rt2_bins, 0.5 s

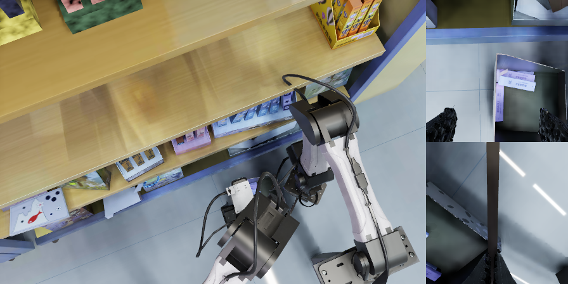R 209 -243 118, -5 -1 -100, -77 -64 4, 5. L 241 -59 209, 54 -6 -84, -6 -100 4, 64. Camera 130 65 1470, 23 -9 -97, -38 -92 0

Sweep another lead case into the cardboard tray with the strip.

0 132 189 104 129 126 129 255 133 202 155 129 130 129 79
